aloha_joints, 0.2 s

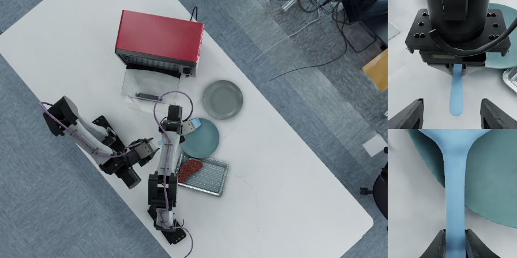R joints 50 122 88 -59 -4 55, 237 67 29, -11 -1 -99, -11 -99 2, 13. L joints -84 63 29 -45 -55 -76, 153 77 118, 83 -2 -56, -4 -100 -2, 44. Camera 286 -36 1358, 3 6 -100, 81 -58 0
[-1.474, 1.107, 0.505, -0.793, -0.962, -1.335, 0.49, 0.864, 2.137, 1.531, -1.038, -0.074, 0.968, 0.14]

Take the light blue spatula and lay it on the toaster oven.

[-1.474, 1.107, 0.505, -0.793, -0.962, -1.335, 0.49, 0.863, 2.108, 1.599, -1.147, -0.053, 0.936, 0.00]
